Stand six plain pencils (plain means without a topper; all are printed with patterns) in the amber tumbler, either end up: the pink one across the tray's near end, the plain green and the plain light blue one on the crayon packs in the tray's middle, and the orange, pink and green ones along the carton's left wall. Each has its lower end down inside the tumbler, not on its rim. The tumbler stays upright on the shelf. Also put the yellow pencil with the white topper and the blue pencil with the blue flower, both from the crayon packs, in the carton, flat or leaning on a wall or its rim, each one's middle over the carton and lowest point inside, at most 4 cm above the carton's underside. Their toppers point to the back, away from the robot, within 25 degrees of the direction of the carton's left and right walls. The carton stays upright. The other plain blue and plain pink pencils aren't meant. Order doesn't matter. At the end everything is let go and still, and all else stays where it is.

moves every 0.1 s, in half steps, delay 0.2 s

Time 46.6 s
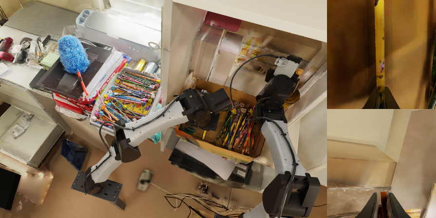C559 R620638379567487573570480431011 L547685339535591520589473464007

R498504499501500498519 L501478511514494496500
R492496488499504502515 L498446509528492492500
R488498477493508505500 L492416506540492490500
R465484457490508512500 L456392487551510496500
R447474442487506518500 L418370470557528504500
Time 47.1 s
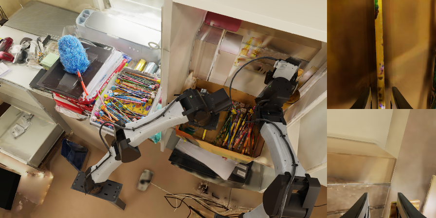C559 R620640378568487572570480431029 L547684341534590526590476465021

R407492452477486525500 L370370458556540511500
R382512469469470531500 L347380457555546515500
R362552480456454539483 L339408452547540513493
R348590487446444546483 L345424448539534507494
R340618485436442554491 L356448457525520495500
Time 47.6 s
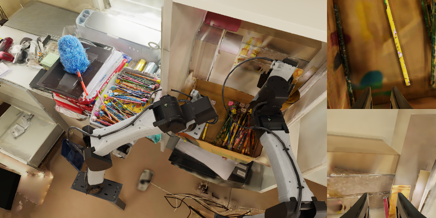C559 R605634369562500578577484438025 L527666332537583542582493443020

R338626478431444557500 L364460466514506486500
R338624465429450563500 L384480491500486479500
R338630460424456564500 L407494511489470475500
R337642454418466566500 L430510533474452472500
R338644447413472565500 L446518546463440469500
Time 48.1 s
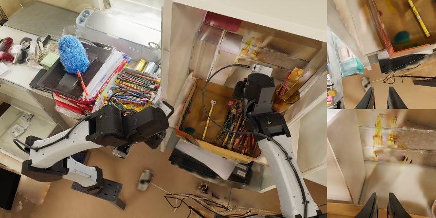C559 R575644364524539589597500474012 L498657324544577546577494437015

R340634438410482563500 L460520550456432465500
R345624432409488562500 L467522548453428463500
R351616429410496557500 L475526552449426462500
R357612424409502552500 L480534554446426462500
R388594431421506538500 L488546561442428467500
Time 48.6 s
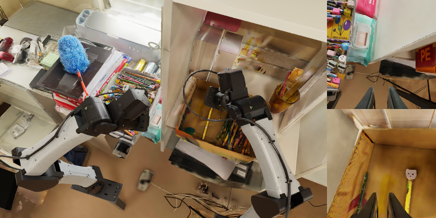C559 R544662358485575564594531485012 L486661335536581547593470479015

R417572440436506527500 L492552562439430467500
R457548455456506512500 L496554570441428468500
R479532469471504504500 L496552573444426471500
R496524486485502496500 L500550581451422477500
R504526501492500491500 L501552585458418485500
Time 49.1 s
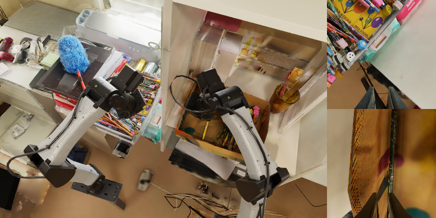C559 R527673349468588536585543469012 L480672351528590532582460541015

R503528503493498489500 L508562590467414501500
R502528501492498491500 L509572591474410515500
R500526500492498491500 L505578575481424523500
R502528501492498491500 L492578556485436527500
R500528500492498491500 L486554525491460523500
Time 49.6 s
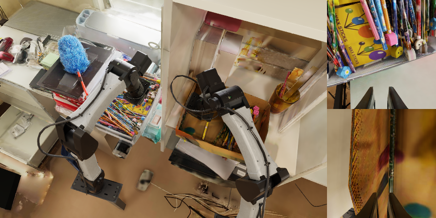C559 R527673349467588535584544468012 L483687371516597520547474584015

R500528500492498491500 L487530510494476516500
R500528500492498491500 L487508497498488512500
R502528501492498491500 L488498492499494507500
R502526501492498491500 L491498492499496507500
R502524501494498492500 L492498491499498507500
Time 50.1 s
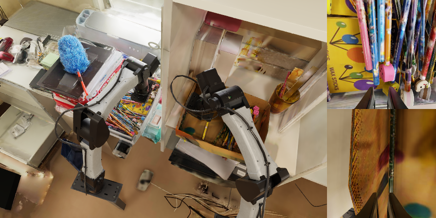C559 R527673349468588535584544468012 L482697377503599516530484594015

R501520498495498493500 L492498491499500507500
R501516498495498493500 L492498491499500507500
R501518498495498493500 L492498491498500506500
R501516498495498493500 L492498491498500506500
R501516498495498493500 L492498491498500506500
R501516498495498493500 L492498491498500506500
R501516498495498493500 L492498491498500506500
R501516498495498493500 L494498492498500506500
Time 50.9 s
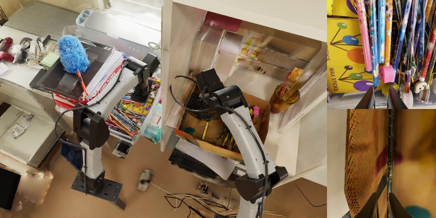C559 R527674349468589534584543468012 L482697378503599516529483594015

R501516498497498495500 L495498493
R500512497 L498500496
R498506496
R498506496
R498506496
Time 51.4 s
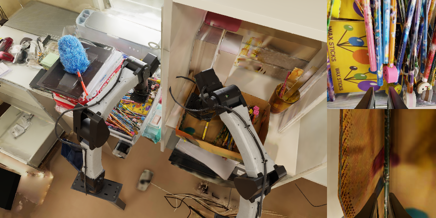C559 R527675349470589533585541467012 L481696377501599516529485595015

R498506496
R498506496
R498506496
R498506496
R498506496
R500504497
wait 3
R492502504501502496500 L506514500497500503500
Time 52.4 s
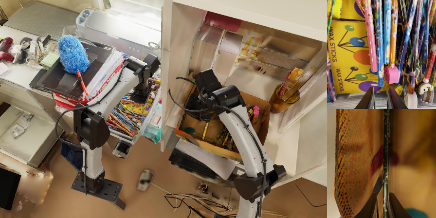C559 R527676349471590532586540468012 L481697376500599515529485595015

R483506504502504494500 L508526499495498503500
R477512509504504493500 L507532501493498505500
R474516515504508493500 L504528501493498505500
R485518518502508494500 L499524502495498503500
R490518521501508496500 L499520502495498503500
R491518516498506499500 L497520500495500503500
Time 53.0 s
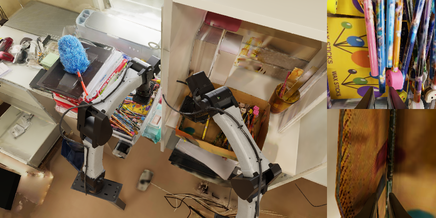C559 R524679348475591532588535469012 L482701376497599512529489595015

R491518514498504499500 L497524500495500503500
R488518511497502500500 L497518500
R489520509 L496512499
R488516508 L496510499497500500484
R488514508 L496510499497500500484
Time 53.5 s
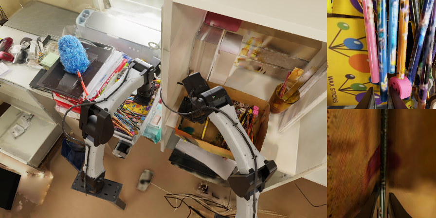C559 R524682350479593531589531467012 L482703377496599510529492595015

R489504507 L496510499497500500495
R489504507 L496510499497500500495
R489502507 L496510499497500500495
R496502505500502503500 L498510499
R504500501 L498508499
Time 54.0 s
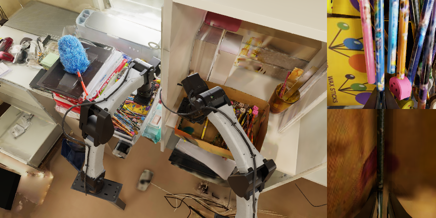C559 R524684350480593530589530466012 L482703377496599510529492595005

R513500498499502502500 L500498497
R518498494 L498490499500500500495
R522496490497500500500 L498468499505500497495
R530496486 L498446499508500494495
R535496483494502498500 L500426500512500492495
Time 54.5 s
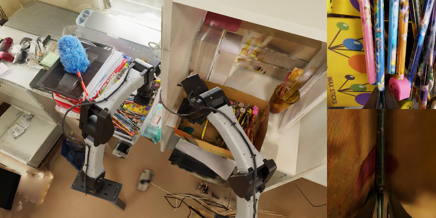C559 R524685350480593530590530467012 L482704377496599510529492595005

R542496481495502496500 L498414499513500490495
R544498479494502495500 L497424495512500492495
R544498479494502495500 L493438489510500495495
R544496479494504495500 L492454488505500497495
R544494479497504495500 L493460489505500497495
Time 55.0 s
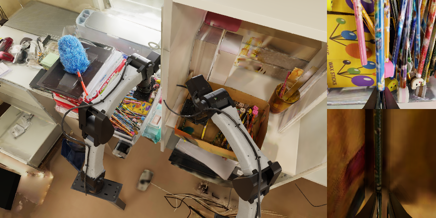C559 R527685349480593530590530468012 L483695378499599515528486595005

R541476480501504498500 L494464492507500495495
R537458481507506501500 L495470493505500497495
R527456502511506499500 L495470496507500495495
R519456521515506497500 L497470495507500495495
R519462542519506487507 L497470495507500495495
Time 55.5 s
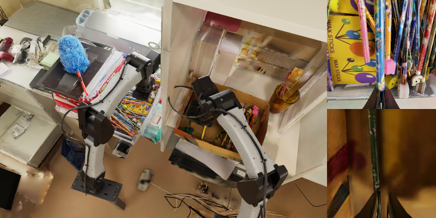C559 R532685347481594529590528467012 L483693377499599514529487595005

R523470559521506478507 L497470495507500495495
R528488569519506469505 L497470495507500495495
R531500568515508463500 L497470495507500495495
R530498554513508469500 L497470495507500495495
R527494536511506475500 L497472495507500495495
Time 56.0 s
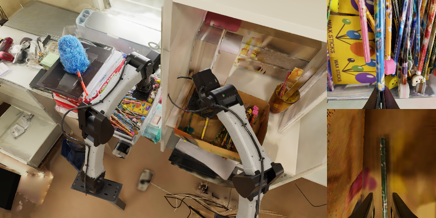C559 R534678354488590541591526468019 L483693377499599514529487595005

R520494514506504484500 L498476496505500497495
R513492506503504490500 L500486500
R502496504503502500500 L502496501
R492498506502502507500
R492500506501502508500
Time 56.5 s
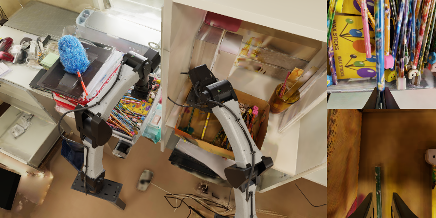C559 R538678362501588547593516467020 L482689377501599517528483594005

R493494505502502507500
R495494506502502507500
R495494506502504507500
R495494506502504507500
R495494506503504505500
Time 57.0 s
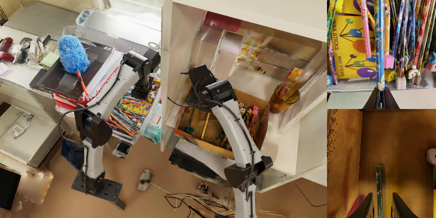C559 R537678362501589546593516467020 L482689377501599517528483594005

R496496505503502505500
R496496505503502505500
R496496505502502507500
R497488503505504507500
R497486503505504507500
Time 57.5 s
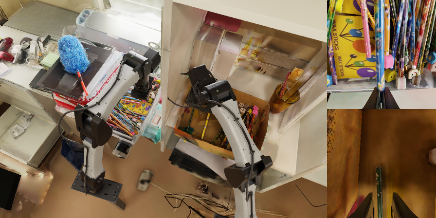C559 R537679362501589546593516467020 L482689377501599517528483594005

R497486503505504507500
R499484502503504505500
R499484502503504505500
R484484510507492511505
R469490518507480516505
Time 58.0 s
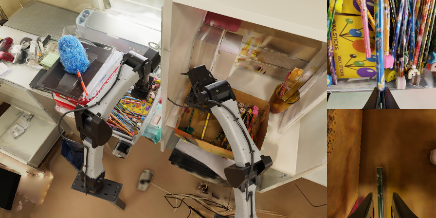C559 R537679362501589546593516467020 L482689377501598517528483594005

R467496517507474516500
R473490514507472516500
R482480509510480513500
R494462508512488513500
R499470507509494511500
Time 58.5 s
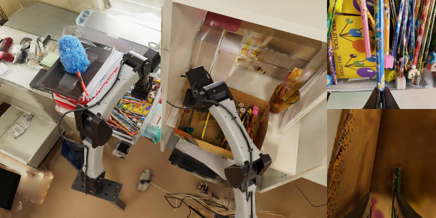C559 R532683363493590544595519476024 L482689377501598517528483594005

R498486509505498507500
R496494507503498505500
R496500507500500506500
R496508507499500504500
R496514507
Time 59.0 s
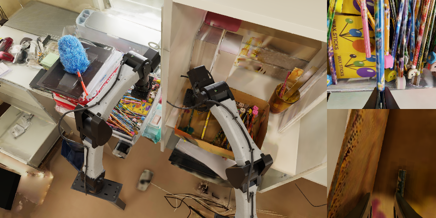C559 R532683364489589544596521481024 L482689377501598517528483594005

R496520507496500502500
R496522507
R496522507
R496522507
R496522507
R496522507
R496522507495500503475
R496522507493500502475
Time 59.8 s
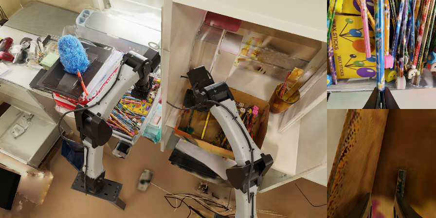C559 R532684364489589544596521481024 L482689377501598517528483594005

R498518506494500500492
R500510506
R500510506
R500510506
R500510506
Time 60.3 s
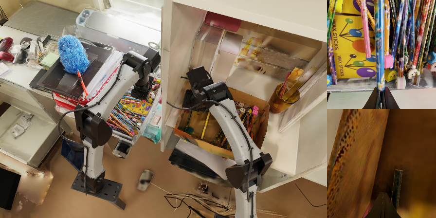C559 R531685364488590543596521482000 L482689377501598517528483594005

R500510506
R505490507503502503500
R510472506507502504500
R528454495507502504500
R544436482507502504500
R554414483512502505500
R554388483519502508500
R540386484522500511500
R530402483521498510500
R516432487515500507500
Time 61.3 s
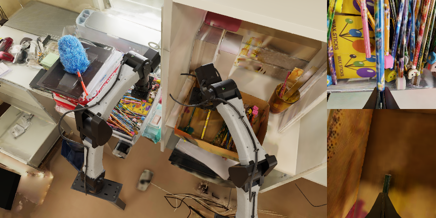C559 R538679364489589545596522481000 L482689377501599517528483595005

R505456497510502506500
R504464498510502506500
R504466498508502506500
R503468497508502506500
R503466497508502506500
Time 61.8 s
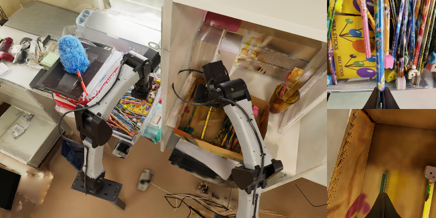C559 R540673364487586549595525482000 L482689377501599517528483595005

R504468495508502506500
R504468495508502506500
R504468495508502506500
R505468497508502506500
R505468497508502506500
R505468497509504505500
R505468497507504504500
R505468497507504504500
R505468497507504504500
R505472497507504504500
R505476497505502504500
R505478497505502504500
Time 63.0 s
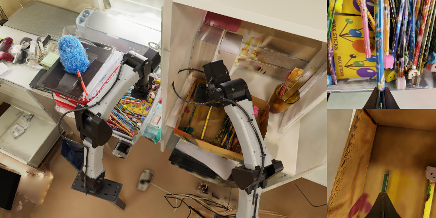C559 R540672364486586550595525483000 L482689377501599517528483595005

R505478497505502504500
R505482497
R505482497
R505482497
R505482497
R505482497
R504482495
R503486497
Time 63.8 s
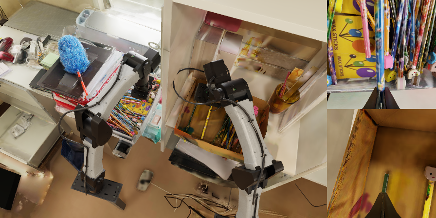C559 R540671364486585550595526483000 L482689377501598517528483594005

R501488496
R500490497
R500490497
R500492497
R500494497
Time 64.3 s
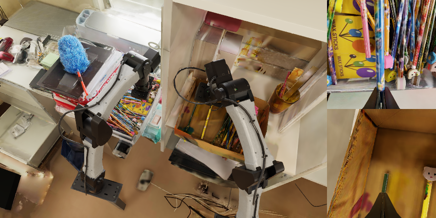C559 R540670364486585551595527482000 L482689377501598517528483594005

R500496497
R500496497
R500496497
R500496497
R500496497
R500496497
R500496497
R500496497
R500496497
R492512501500506494521
R482526506499508489521
R482544503494510479515
R480562499488508474500
R482576500485508471500
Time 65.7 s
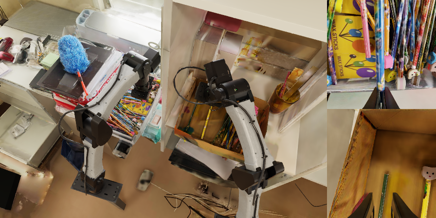C559 R540670364488584552595526480020 L482689377501598517528483594005

R486586504483508467500
R495570506486508473500
R499552507490506481500
R505534507495504488500
R505524507498504490500
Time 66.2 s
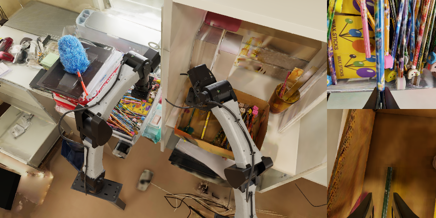C559 R536678362500588548596513477020 L482689377501598517528483594005

R502526507496502492500
R502526507496502492500
R502526507496502492500
R500526506496502492500
R500526506496502492500
R500526506495502493500
R500526506495502493500
R500526506495502493500
R500526506495502493500
R500526506495500493500
R500526506495500493500
R499524504495500493500
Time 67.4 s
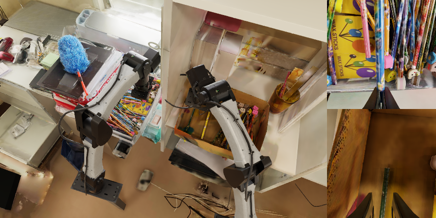C559 R536678362502588548596511475020 L482689377501598517528483594005

R499524504495500493500
R502526513495502496500
R504526519496504499500
R500534521494504498500
R497538519491502498500
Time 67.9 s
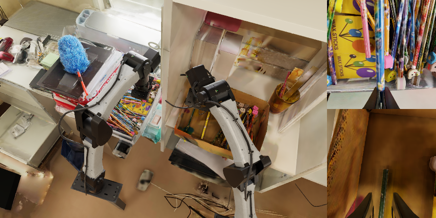C559 R537679363503588547596510475020 L482689377501598517528483594005

R500542513490502497500
R499542510490502497500
R500540506490502497500
R499540507490500497500
R499536504493500496500
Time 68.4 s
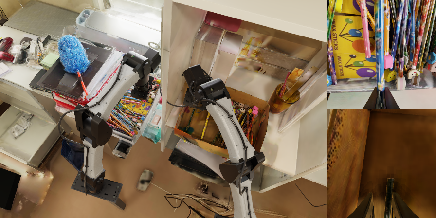C559 R536683366504589545596509474020 L482689377501598517528483594005

R499530504493500496500
R500526503494500498500
R499520504
R499520504
R499520504
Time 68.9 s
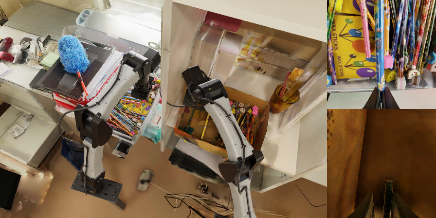C559 R536685366505590544596507473021 L482689377501598517528483594005

R497520503
R499520504
R499520504
R499520504
R499520504
R499520504
R497518503
R497518503
R497520503
R500514497
R502510491494502500500
R507512485493502499500
R511516478490502497500
R516518472488500495500
R518518466484500494500
R521518463484500494500
R524520460482500493500
R522520461482500493500
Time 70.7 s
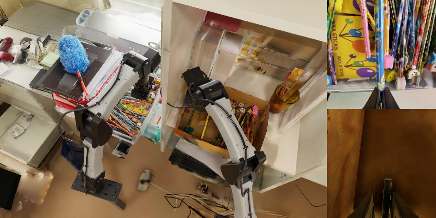C559 R536686365505590544596508472021 L482689377501598517528483594005

R521520466482500493500
R517520470484500494500
R516520472484500494500
R516520472484500494500
R516520472484500494500
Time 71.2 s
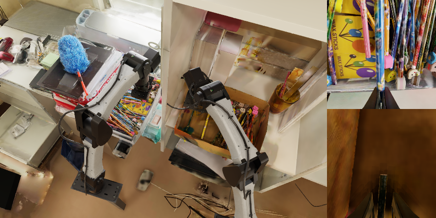C559 R537686364505590544596508472021 L482689377501598517528483594005

R516520472484498494500
R516520472484500494500
R516520472484500494500
R516520472484500494500
R516520472484500494500
R516520472484500494500
R516520472484498494500
R514520475484498494500
R512518479487498494500
R510518482488498495500
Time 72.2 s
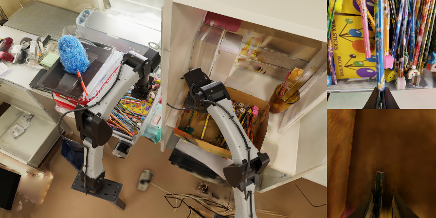C559 R538686363506590543596507472021 L482689377501598517528483594005

R510518482488498495500
R509518484488498495500
R507518485488498495500
R507518485488498495500
R506518487488498495500
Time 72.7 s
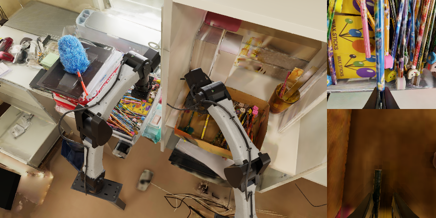C559 R538686362506591542596507471021 L482689377501598517528483594005

R506518487488498495500
R506518487488498495500
R506518487488498495500
R505518488490498497500
R502518491491498495500
R502518494493498496500
R502516494493498496500
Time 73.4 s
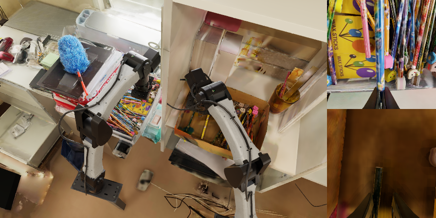C559 R539686361507591540596506471021 L482689377501598517528483594005

R502518494493498496500
R502518494493498496500
R502518494493498496500
R502518494493498496500
R501518493493498496500
R502516494493498496500
R502516494493498496500
R501516493493498496479
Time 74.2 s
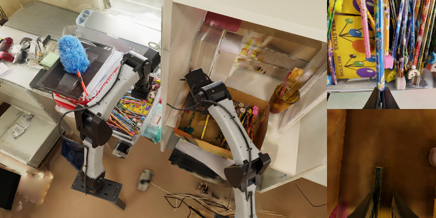C559 R539686361507591540596506471021 L482689377501598517528483594005

R502516494493500496479
R493516499494498500493
R490514499496498502495
R488514498496498502495
R490514499494498500495
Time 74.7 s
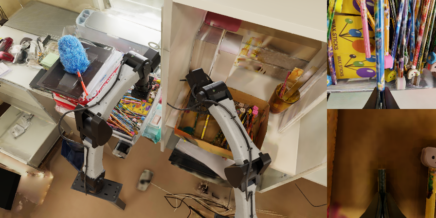C559 R540686361509591539596503471006 L482689377501598517528483594005

R490514499
R490514499
R483492504504498508495
R475468511510496516495
R489446509516496516495
R505424510523498517495
R521404518531498516495
